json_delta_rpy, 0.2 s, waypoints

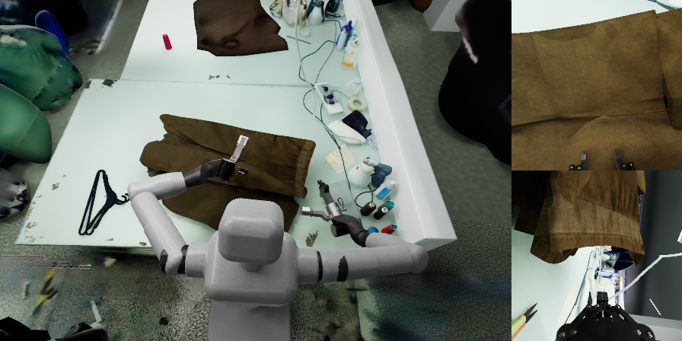R 456 -313 124, 95 28 -14, 13 5 99, 0. L 498 80 138, 51 -18 -84, -35 -94 -1, 42. Camera -149 -1 1288, 49 1 -87, 5 -100 2

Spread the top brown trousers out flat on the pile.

{"right": {"position": {"x": 0.0, "y": 0.1, "z": 0.4}, "rotation": {"roll": 0.0, "pitch": 0.1, "yaw": 0.0}}, "left": {"position": {"x": 7.2, "y": -1.7, "z": -9.8}, "rotation": {"roll": -0.2, "pitch": -0.7, "yaw": 0.1}}}
